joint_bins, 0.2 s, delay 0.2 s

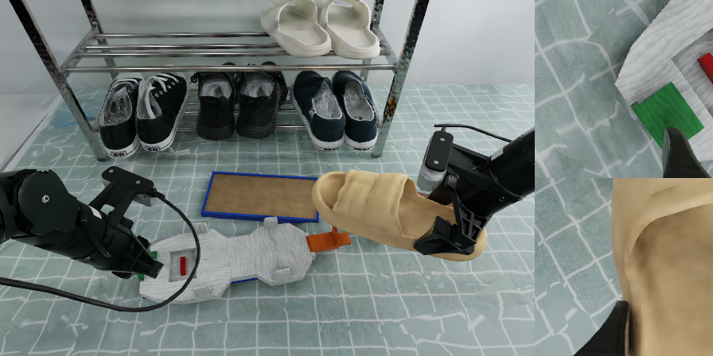R joints 7 83 -56 23 57 -67, 285 -201 135, 17 31 -94, 88 -48 1, 83. L joints -8 72 -38 -15 39 24, 251 221 95, 28 -16 -95, -46 -89 1, 22. Camera 2 35 527, 69 0 -72, -1 -100 0

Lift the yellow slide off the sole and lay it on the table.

112 124 130 129 129 125 160 118 129 127 142 126 96 56
